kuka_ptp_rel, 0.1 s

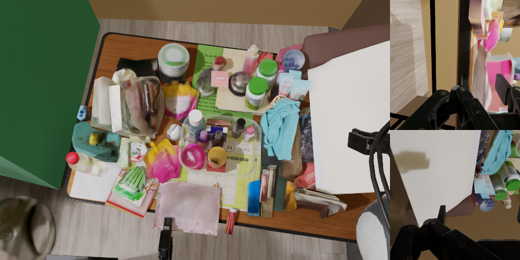R joints -4 -63 -6 -161 -3 127 -9, 349 -356 394, 48 0 -88, -2 100 -1, 88. L joints -3 -64 -134 -164 14 156 -60, 174 67 22, 96 -2 -26, 26 -1 96, 39. Camera 148 -10 1034, 29 1 -96, 4 -100 0

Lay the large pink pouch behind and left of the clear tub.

L: GRIP(0.4)
